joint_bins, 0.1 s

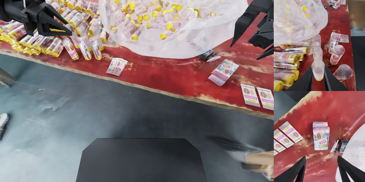R joints -124 48 116 -111 -83 75 69, 438 -236 104, 9 -10 -99, 74 68 0, 58. L joints 82 -56 -84 69 75 -78 -17, 563 240 70, -1 -88 -47, -100 2 0, 19. Torso joints 260. Base. Camera 219 25 274, 51 0 -86, 0 -100 1

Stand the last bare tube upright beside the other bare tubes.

128 128 128 128 128 128 128 149 126 128 130 128 127 128 129 0 128 128 128 128
